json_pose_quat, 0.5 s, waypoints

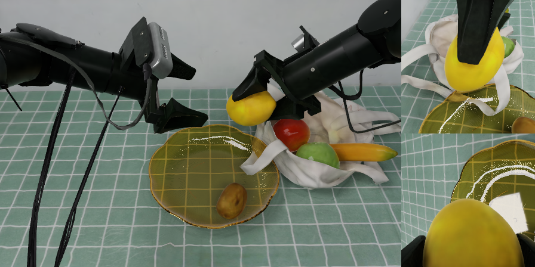R 424 -65 179, 20 68 -70, -1 -72 -70, 61. L 408 35 215, 18 -86 -47, -98 -16 -7, 100. Camera 1 20 546, 70 1 -72, -1 -100 -2
{"right": {"position": [0.424, -0.065, 0.179], "rotation": [0.375, -0.922, 0.043, -0.091], "gripper": 0.061}, "left": {"position": [0.408, 0.035, 0.215], "rotation": [0.309, 0.642, -0.569, 0.411], "gripper": 0.100}}

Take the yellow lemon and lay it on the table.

{"right": {"position": [0.422, -0.056, 0.183], "rotation": [0.388, -0.916, 0.029, -0.101], "gripper": 0.055}, "left": {"rotation": [0.309, 0.643, -0.569, 0.409]}}
